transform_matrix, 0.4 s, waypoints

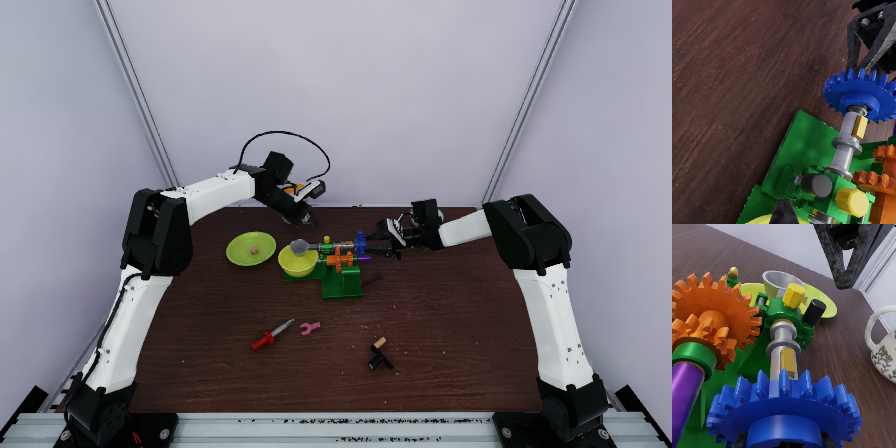R 443 -90 88, 2 97 -23, 93 7 36, 36. L 477 58 138, 16 -69 -71, -82 -49 29, 0. Camera -171 6 665, 77 -1 -63, 0 -100 1
right matrix: -0.363 0.931 0.020 0.443 0.226 0.067 0.972 -0.090 0.904 0.358 -0.235 0.088; gripper: 0.036
left matrix: 0.544 -0.824 0.159 0.477 -0.540 -0.489 -0.686 0.058 0.642 0.288 -0.710 0.138; gripper: 0.000

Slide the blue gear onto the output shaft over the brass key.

right matrix: -0.371 0.929 0.023 0.441 0.227 0.066 0.972 -0.083 0.901 0.365 -0.235 0.088; gripper: 0.024
left matrix: 0.544 -0.825 0.156 0.475 -0.541 -0.487 -0.686 0.056 0.642 0.289 -0.710 0.137
